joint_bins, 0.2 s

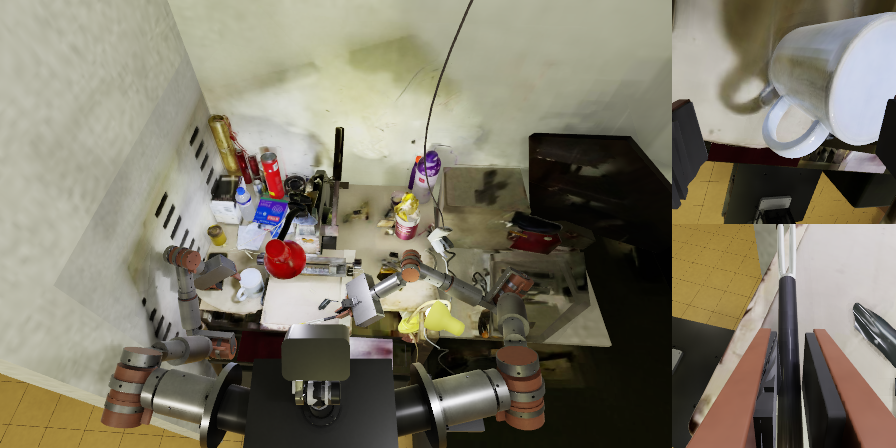R joints -46 62 38 -106 80 67 -34, 298 -31 165, -17 73 -66, 97 23 0, 9. L joints -111 -93 83 -123 -20 131 -40, 438 373 118, 15 -34 -93, 30 -88 37, 72. Camera -181 -47 1373, 57 2 -82, 1 -100 -2

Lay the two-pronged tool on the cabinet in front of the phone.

128 128 128 128 128 128 128 0 127 130 128 128 106 128 136 255
